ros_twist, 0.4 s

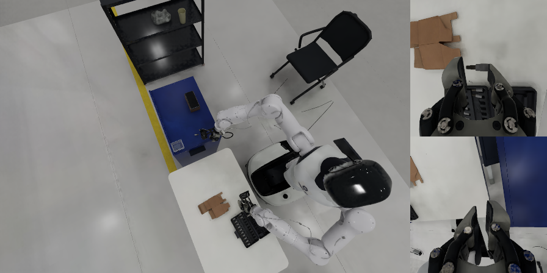R 402 -552 241, 36 16 -92, -31 -91 -28, 14. L 434 -57 123, 19 -49 -85, -96 9 -27, 32. Camera 641 -246 1531, -15 -27 -95, -88 48 0

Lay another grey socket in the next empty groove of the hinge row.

right_twist: {linear: {x: 0.076, y: -0.107, z: -0.036}, angular: {x: -0.40, y: 0.14, z: -0.08}}
right_gripper: {position: 0.013}
left_twist: {linear: {x: 0.037, y: 0.128, z: -0.054}, angular: {x: 0.38, y: 0.05, z: 0.23}}
left_gripper: {position: 0.021}
